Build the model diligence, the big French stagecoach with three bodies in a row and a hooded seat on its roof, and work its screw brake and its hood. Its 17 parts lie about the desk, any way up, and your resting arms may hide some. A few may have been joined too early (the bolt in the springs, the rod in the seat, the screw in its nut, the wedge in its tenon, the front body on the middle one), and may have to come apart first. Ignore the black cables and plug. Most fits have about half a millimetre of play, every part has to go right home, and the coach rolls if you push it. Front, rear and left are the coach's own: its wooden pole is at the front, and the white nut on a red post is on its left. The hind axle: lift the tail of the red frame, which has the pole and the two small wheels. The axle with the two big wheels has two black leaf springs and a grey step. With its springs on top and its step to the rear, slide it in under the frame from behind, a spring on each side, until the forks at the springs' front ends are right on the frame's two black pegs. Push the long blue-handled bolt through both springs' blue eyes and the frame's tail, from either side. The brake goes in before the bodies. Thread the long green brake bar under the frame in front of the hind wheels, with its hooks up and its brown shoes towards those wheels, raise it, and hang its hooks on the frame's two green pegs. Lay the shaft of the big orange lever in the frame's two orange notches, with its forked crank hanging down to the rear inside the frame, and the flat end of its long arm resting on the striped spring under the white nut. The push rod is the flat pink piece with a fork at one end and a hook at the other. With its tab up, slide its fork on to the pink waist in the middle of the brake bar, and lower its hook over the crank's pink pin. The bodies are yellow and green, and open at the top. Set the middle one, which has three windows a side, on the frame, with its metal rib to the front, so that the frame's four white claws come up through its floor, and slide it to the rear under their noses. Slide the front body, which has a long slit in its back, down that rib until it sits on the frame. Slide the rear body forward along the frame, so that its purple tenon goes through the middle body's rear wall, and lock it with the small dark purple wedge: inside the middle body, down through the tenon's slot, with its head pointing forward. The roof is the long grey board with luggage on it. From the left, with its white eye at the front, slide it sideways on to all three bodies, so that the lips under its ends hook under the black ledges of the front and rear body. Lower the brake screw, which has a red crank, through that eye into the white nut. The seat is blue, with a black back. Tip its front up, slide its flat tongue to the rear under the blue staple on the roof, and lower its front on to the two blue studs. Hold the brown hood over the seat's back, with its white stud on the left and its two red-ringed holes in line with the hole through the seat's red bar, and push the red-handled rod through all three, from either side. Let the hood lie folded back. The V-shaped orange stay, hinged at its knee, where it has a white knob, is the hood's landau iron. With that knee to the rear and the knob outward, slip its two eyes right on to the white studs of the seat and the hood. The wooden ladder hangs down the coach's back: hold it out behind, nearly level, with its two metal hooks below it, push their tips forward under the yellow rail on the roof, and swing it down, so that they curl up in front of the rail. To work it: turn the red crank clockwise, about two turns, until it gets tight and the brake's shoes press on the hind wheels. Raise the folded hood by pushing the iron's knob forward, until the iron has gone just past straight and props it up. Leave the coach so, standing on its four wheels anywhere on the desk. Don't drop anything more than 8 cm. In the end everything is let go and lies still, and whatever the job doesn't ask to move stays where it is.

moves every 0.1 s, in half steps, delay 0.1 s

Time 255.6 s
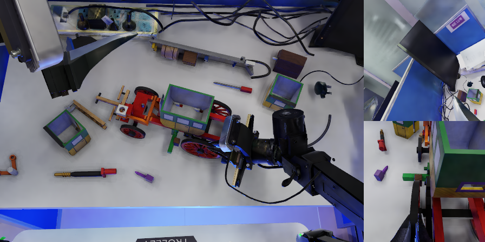C567 R531696315416549524527500596008 L493573316593504536524570433085

L480522536495486497500
L479534540493484498500
L476548551489482499500
L483530541494486500500
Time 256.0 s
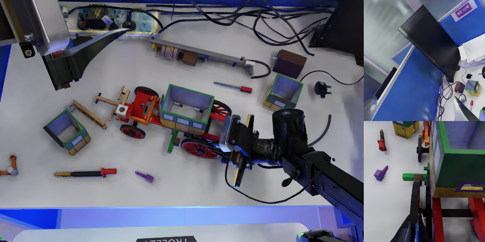C567 R531696315416549524527500596008 L490582323590507543528565429085

L482530535494486500500
L478540538492484500500
L475556548488482502500
L480534536494486500500
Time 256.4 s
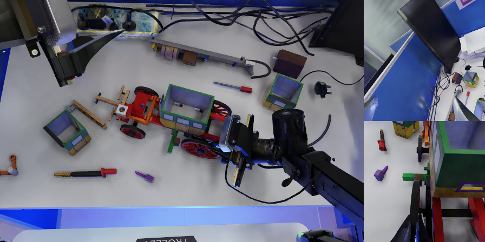C567 R531696315416549524527500596008 L487591329587513548531560426085

L478532530496486499500
L474542531494486500500
L473556540490484501500
L480538531492486500500
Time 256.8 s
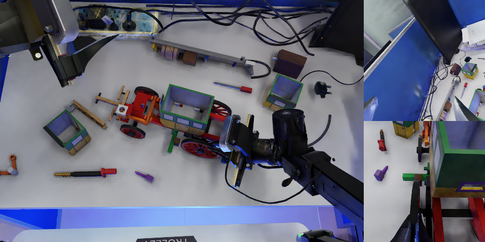C567 R531696315416549524527500596008 L483602335584518552535555424085

L479536526494486500500
L473546527492486500500
L468560533489484504500
L477538526494486502500
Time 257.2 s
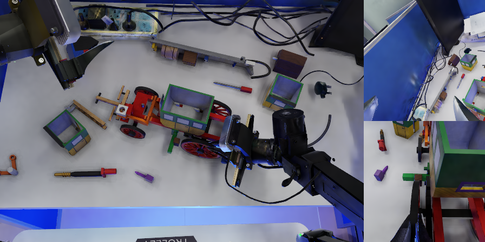C567 R531696315416549524527500596008 L479612338580524555539549422085

L477538522496488501500
L471546522494486502500
L467560523488484502500
L476540518494488502500
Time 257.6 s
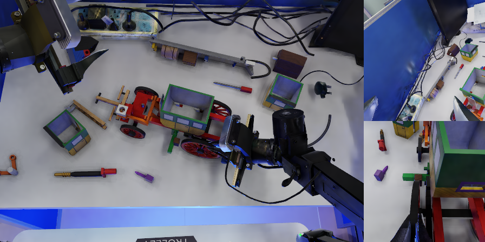C567 R531696315416549524527500596008 L476622341577529557542544421085

L476538516494488502500
L471548515494486502500
L466564517490484503500
L475542514494488502500
